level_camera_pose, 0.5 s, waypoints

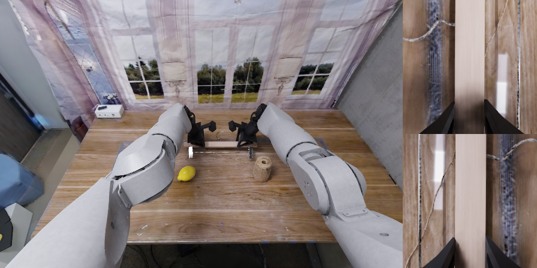R 182 734 623, -42 91 0, 0 0 100, 28. L 7 735 621, 43 90 1, 0 1 -100, 28. Base. Camera 788, 0 73 68, 100 0 0
R546684406458591500500500600028 L502684405543590501500501400028 B500500500

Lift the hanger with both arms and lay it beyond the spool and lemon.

R545684405458591500500500600018 L501684405543590501500500400018
